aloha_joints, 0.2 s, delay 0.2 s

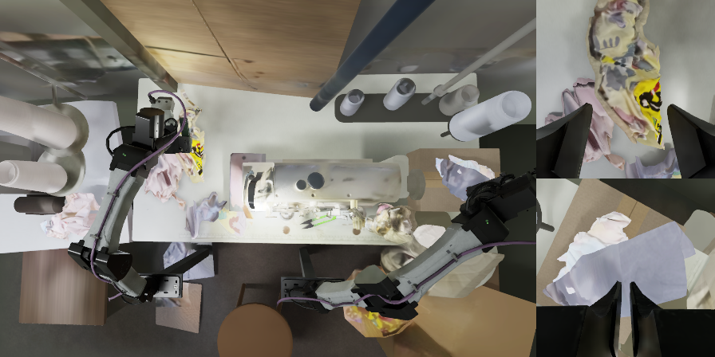R joints -50 121 123 -48 9 8, 328 -707 221, 31 -63 -71, -89 -46 2, 9. L joints -16 121 112 -51 -5 -12, 484 151 144, 51 -4 -86, -5 -100 2, 77. Camera 299 -195 1068, 7 7 -100, 1 -100 -7
[-0.272, 2.107, 1.949, -0.883, -0.095, -0.203, 0.88, -0.880, 2.114, 2.155, -0.845, 0.164, 0.144, 0.10]

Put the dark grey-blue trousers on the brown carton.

[-0.280, 1.851, 1.620, -0.825, -0.223, -0.377, 0.88, -0.859, 2.109, 2.088, -0.905, 0.145, 0.179, 0.40]
